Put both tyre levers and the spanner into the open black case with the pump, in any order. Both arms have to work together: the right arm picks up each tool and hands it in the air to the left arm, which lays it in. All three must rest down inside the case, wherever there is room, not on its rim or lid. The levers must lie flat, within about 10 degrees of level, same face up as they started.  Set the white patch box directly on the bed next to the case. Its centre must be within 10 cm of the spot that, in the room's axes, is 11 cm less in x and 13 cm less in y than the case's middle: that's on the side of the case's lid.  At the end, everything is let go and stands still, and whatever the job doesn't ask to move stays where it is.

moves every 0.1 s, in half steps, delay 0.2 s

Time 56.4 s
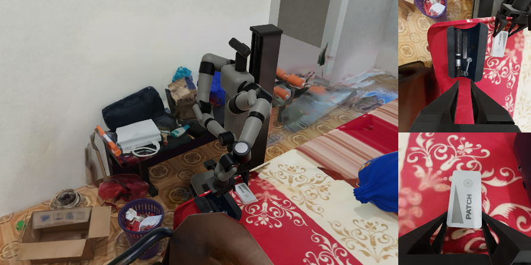C535 R549799559528573438409499458063e504749663 L520757507502596526589486543024e560681565

hold
R502500501500500500528
R502500501500500500528
R500500500500500500525
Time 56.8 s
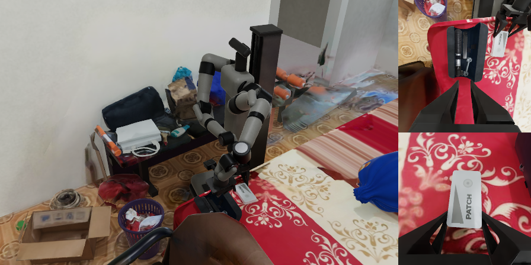C535 R550799559529574439410500457064e504749663 L520757507502596526589486543024e560681565

R500500500500500500506
hold
hold
hold
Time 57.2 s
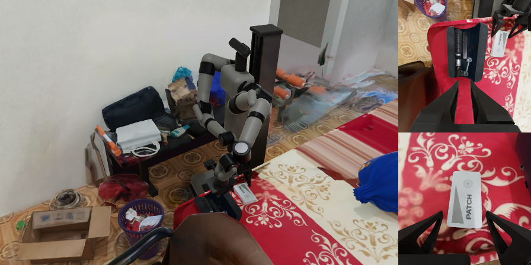C535 R550799559529574439410500457089e504749664 L520757507502596526589486543024e560681565

R497482509
R493464519
R483436547
R468424571
R460440588e469528574
R459460589e480532578
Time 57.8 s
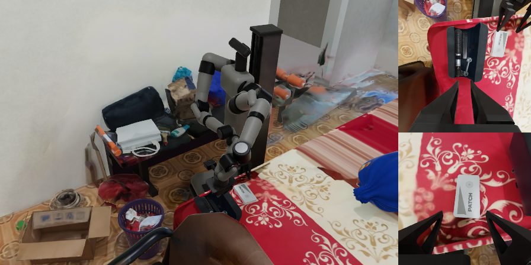C535 R548789565530573439410501457089e500750668 L520757507502596526589486543024e560681565

R475480570
R486490546
R492494521
R497496508
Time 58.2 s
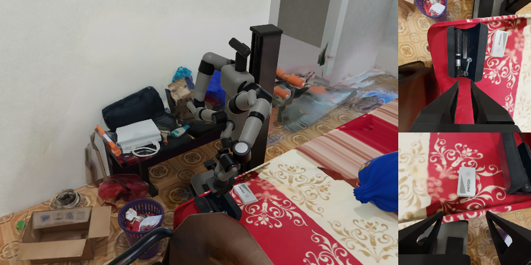C535 R542781579529574439410500457089e495754680 L520757507502596526589486543024e560681565

hold
hold
hold
hold
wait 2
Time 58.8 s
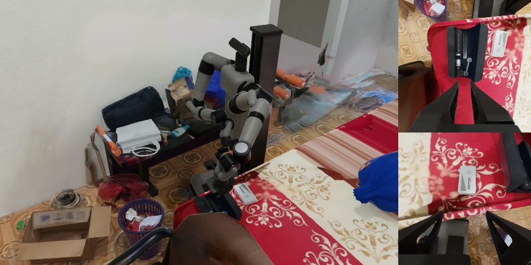C535 R542780581530574439410501457089e495754681 L520757507502596526589486543024e560681565

hold
hold
hold
hold
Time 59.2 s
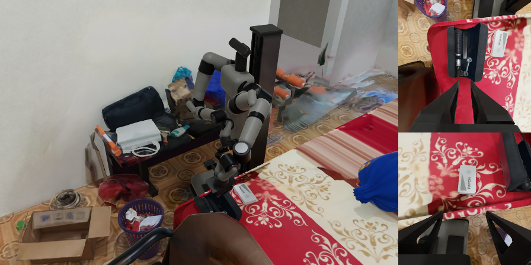C535 R541780581529574439410501457089e495754682 L520757507502596526589486543024e560681565

hold
hold
hold
hold
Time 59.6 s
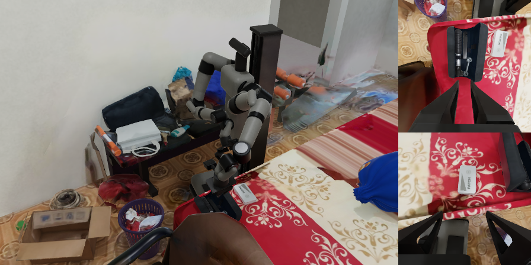C535 R541780581529574439410501457089e495754682 L520757507502596526589486543024e560681565

done
